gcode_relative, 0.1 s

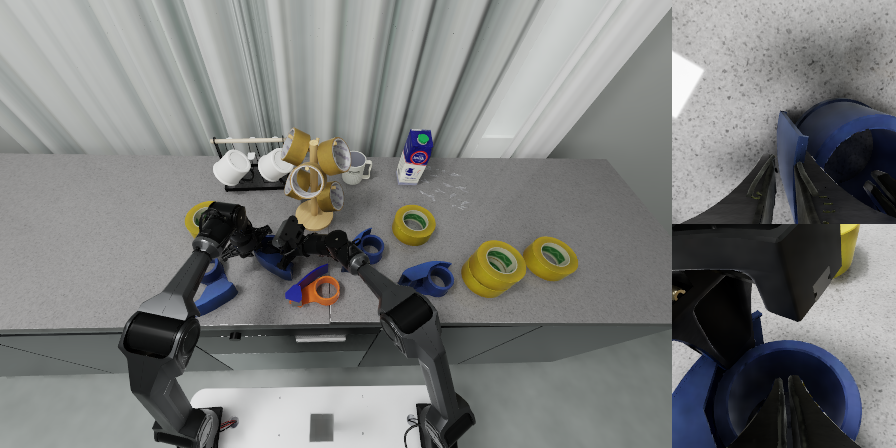R 433 149 59, 29 86 -42, 95 -33 -1, 0. L 413 201 57, 21 -2 -98, 56 -82 14, 11. Camera 0 1 783, 57 -5 -82, -2 -100 4

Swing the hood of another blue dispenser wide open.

T2 G91 G1 X-7.4 Y0.2 Z-0.6 A-0.7 B1.0 C3.6 S10.2
